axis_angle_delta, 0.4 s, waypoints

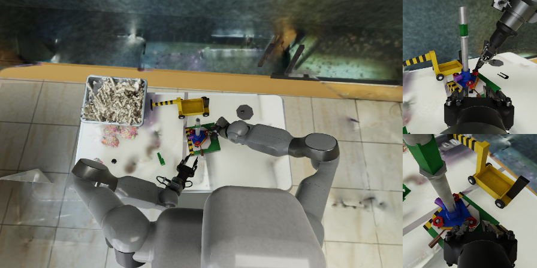R 520 12 101, 29 41 -86, 83 -55 1, 33. L 360 83 145, 84 -33 -43, -37 -93 0, 37. Camera 70 47 1388, 32 0 -95, 5 -100 1

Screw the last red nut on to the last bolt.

right position: -0.9 0.5 -0.6; rotation: 0.13 0.12 -0.98 7.2; gripper: 3.2
left position: 0.0 0.0 0.0; rotation: 0.14 -0.81 -0.57 0.3; gripper: 3.7
